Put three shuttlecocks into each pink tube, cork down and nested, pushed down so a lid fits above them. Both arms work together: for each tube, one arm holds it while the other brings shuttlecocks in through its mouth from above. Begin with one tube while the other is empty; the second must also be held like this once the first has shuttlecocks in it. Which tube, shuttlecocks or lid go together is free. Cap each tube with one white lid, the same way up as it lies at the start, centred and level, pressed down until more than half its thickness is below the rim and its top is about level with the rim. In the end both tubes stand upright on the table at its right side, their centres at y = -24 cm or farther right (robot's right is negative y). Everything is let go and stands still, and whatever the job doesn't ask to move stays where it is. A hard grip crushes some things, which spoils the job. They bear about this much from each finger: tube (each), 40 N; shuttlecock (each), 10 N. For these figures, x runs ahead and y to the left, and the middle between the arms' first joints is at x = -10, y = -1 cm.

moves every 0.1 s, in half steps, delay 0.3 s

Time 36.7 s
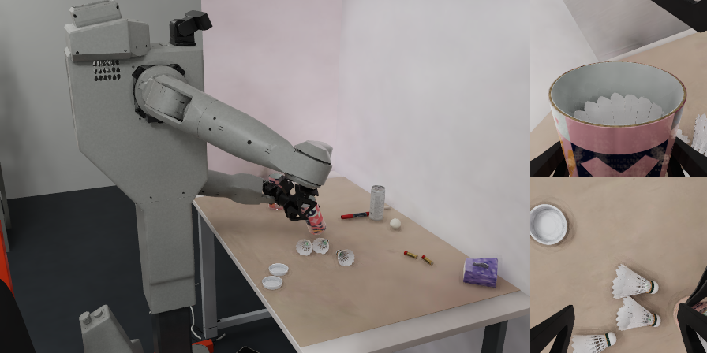C520 R530696683475597505502495600081e525620576 L546703710568505427433545441068e402685743

R476510447495522496500 L497458454493508508500
R474514446495522496500 L498482436494508510500
R472512447496522494500 L494490420491508511500
R478508465497514497500 L496494446493504508500
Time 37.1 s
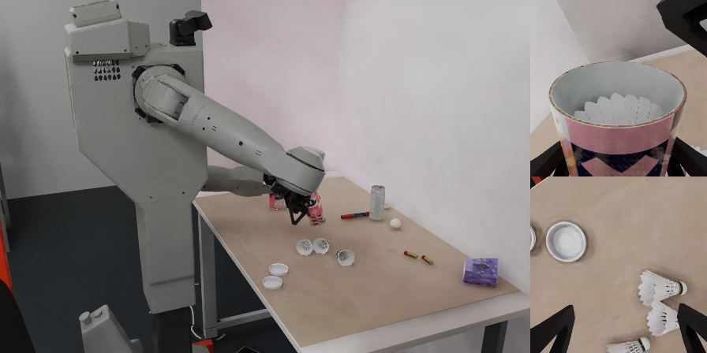C520 R526698673480598506518498598081e519620566 L546694706564507424428537442068e402685743

R479508466497514497500 L496492451493504506500
R479508461498520495500 L496500442494504509500
R471510454498522495500 L493502426494506510500
R477510460496514498500 L494498441493506506500
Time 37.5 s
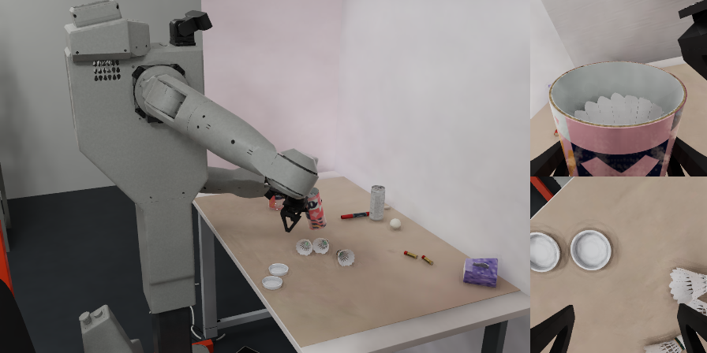C520 R523700664485599505532500595081e514619557 L546692693561507421423530443068e404685738

R482510460495514496500 L495498444493504506500
R480508459496518494500 L497500443494504509500
R471508454498522495500 L494504429493506512500
R476510462497514497500 L494500441493506508500
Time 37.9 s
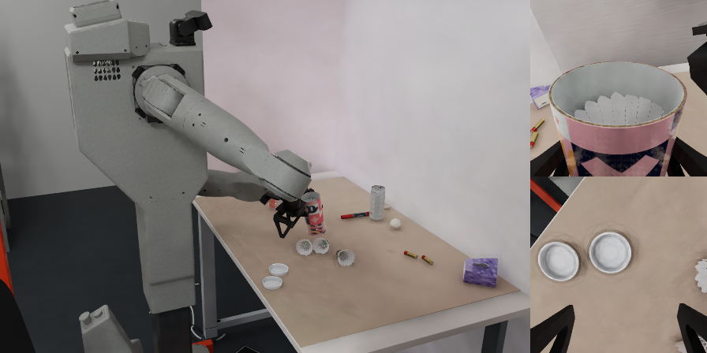C520 R519702656488599504544501590081e509617551 L545692681557507418419524446068e406686733

R480510459495514496500 L496498446493504506500
R477508460498520495500 L496502442494504509500
R472508456498522495500e461492463 L494502429494506510500
R476508462496514498500e470498473 L494500441494506509500
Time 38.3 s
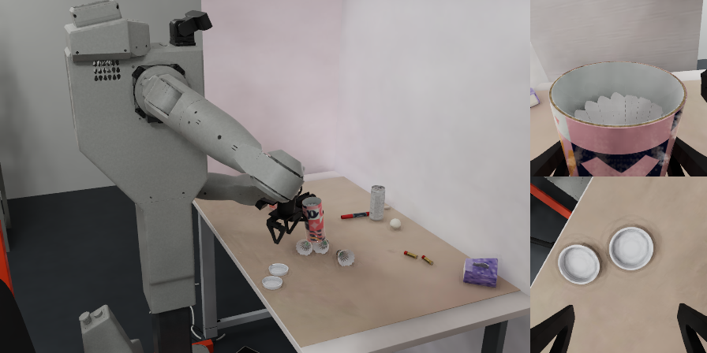C520 R516704648493600503556502583081e504615545 L544692669554507416417517448068e407687728

R478514463496514498500 L496500446493504506500
R479514466498516495500 L498502441493504508500
R475516460498518495500 L494508429493506512500
R481510468496512498500 L495502444494504509500
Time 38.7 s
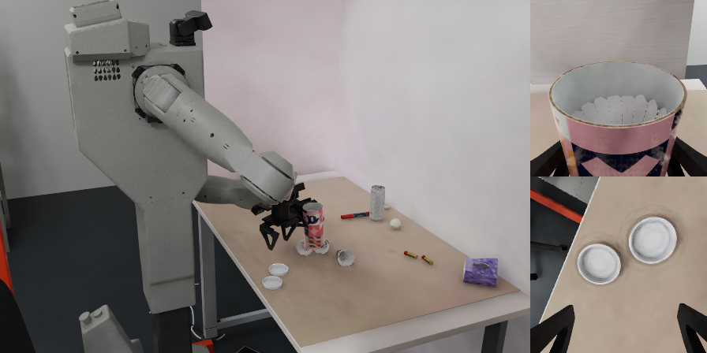C520 R512705642495600502565501576081e499614540 L543692658551507414414511450068e409687723

R485534479497508501500 L497510460494502504500
R489558491500506500500 L500526463496502505500e511498494
R490558494 L498534467497502507500e512498503
R487552495 L495542474498504504500
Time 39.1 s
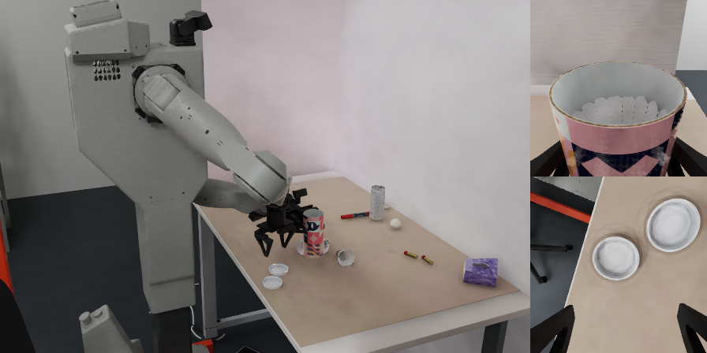C520 R510708635499600501572500569081e495612536 L543693647547506412412504453068e411686717

R496538505 L503542493
R501524507 L505534498
R499512508e496516505 L502532496
R498504506e494512500 L501528498
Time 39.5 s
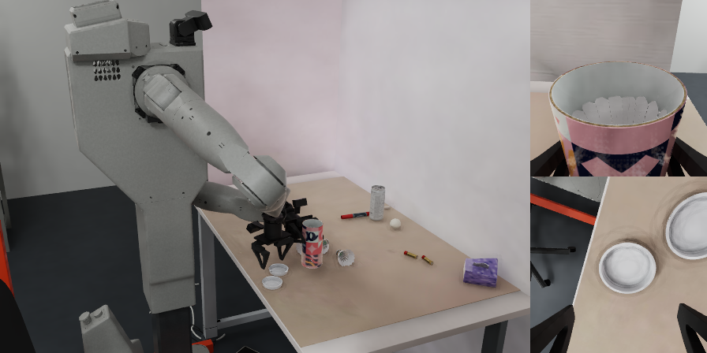C520 R508719633499600500575501567081e494615537 L542702641545506411411501455068e412686716

R493506501 L501528498e511498515
R493506501 L501526498e511498520
R498502504 L500516504
R498502504 L506514511
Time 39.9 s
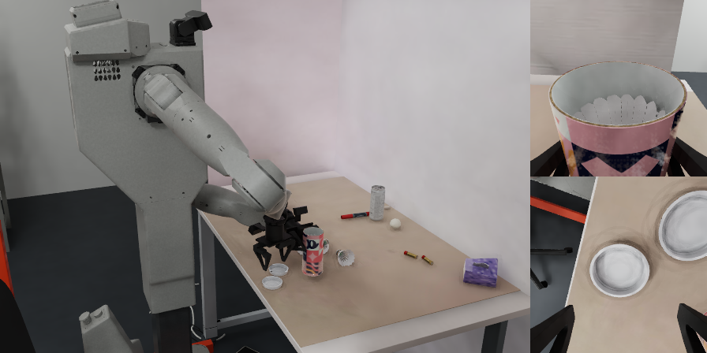C520 R509719634500600500575500566081e494617537 L542708640546506411411500454068e413686716

L504514506
L501516503
L499516502
L502514501e507498514
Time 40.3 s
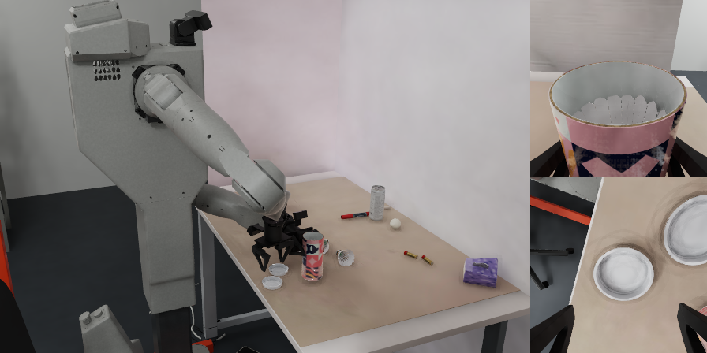C520 R508720634499600500574501567081e494617537 L542712640545506411411501455068e415686718

L502508501e508498516
L501502503
L503502510
L501502507
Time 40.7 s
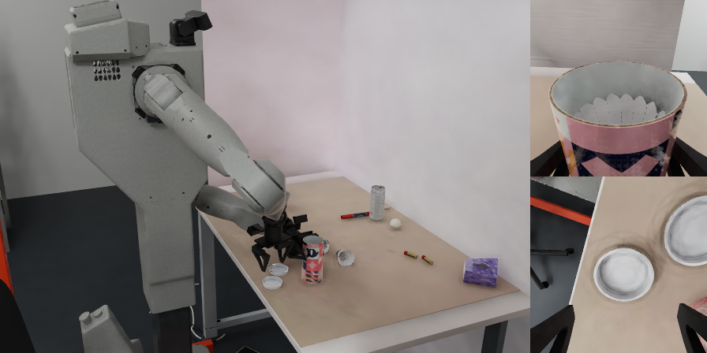C520 R508720634499600500574501567081e494617537 L541714639545506411411500455068e415686718

L502502505
L500502504
hold
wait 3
R502520501
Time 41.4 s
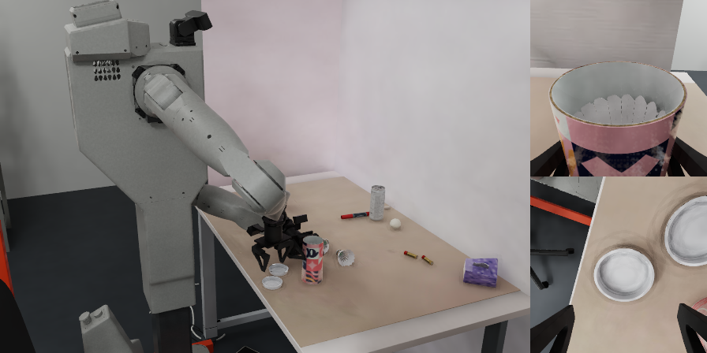C520 R507720634499600500574501567081e494618538 L542714640545506411411500454068e416686719

R503540499
R498556499
R494560500
R492552499
R494542500
R498522499498500499481
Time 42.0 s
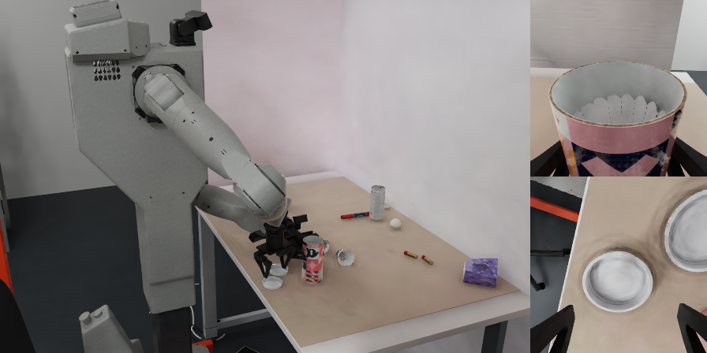C520 R509729634500600501574500567081e494621540 L542714640546506411411500454068e416686719

R496508498498500499481
R496500498500500500491
R498500499
R496476498505506504500
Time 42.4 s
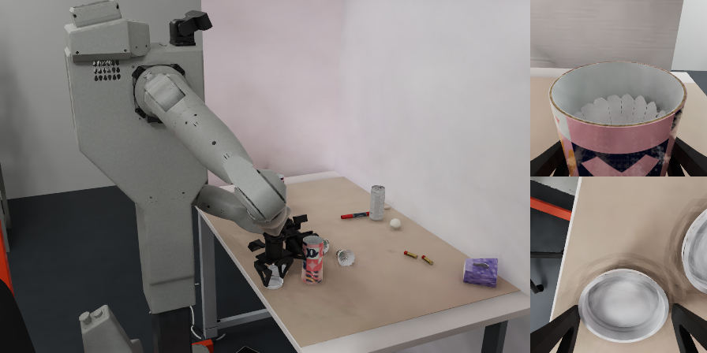C520 R509734634500600500574500567065e495624541 L542714640546506411411500454068e416686719

R496452498509510506500
R500416500516514509500
R509396495519518512500
R524388495521520513500e468430450
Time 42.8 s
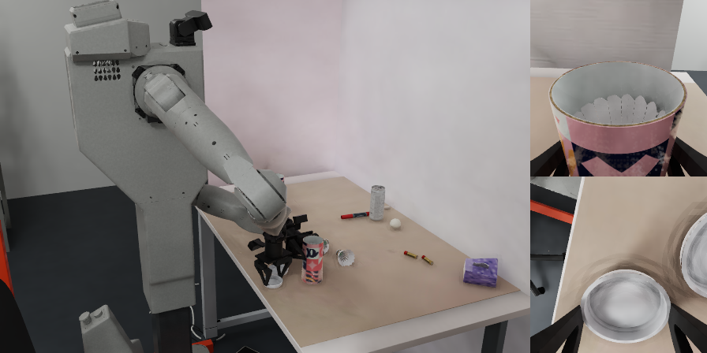C520 R507731635497600503576500565066e494622540 L542714640546506411411500454068e416686719

R536390497521522511500e470432457
R539402499521520513500
R536414495519518516500
R567414506519518512500
